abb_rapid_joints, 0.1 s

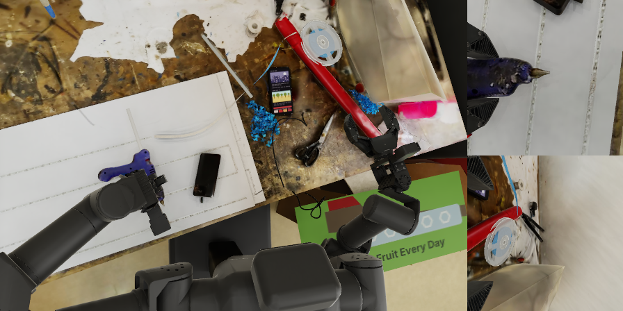R joints 2 -11 -32 -149 -7 69 40, 480 -338 216, 94 24 -26, 25 -97 2, 108. L joints -2 117 -19 -143 -11 -14 -54, 237 302 70, 0 0 -100, -41 91 0, 52. Camera 299 200 1066, 3 -16 -99, 0 -99 16
T_ROB_R: MoveAbsJ [2.4,-11.1,-32.1,-148.8,-7.0,68.7,39.7], vmax, fine, tool0;
T_ROB_R: g_MoveTo 108.0;
T_ROB_L: MoveAbsJ [-2.2,117.1,-19.5,-142.8,-10.9,-14.0,-53.9], vmax, fine, tool0;
T_ROB_L: g_MoveTo 51.9;

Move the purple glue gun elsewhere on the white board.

T_ROB_L: MoveAbsJ [-2.2,117.4,-19.8,-142.6,-11.8,-14.4,-53.0], vmax, fine, tool0;
T_ROB_L: g_MoveTo 10.5;
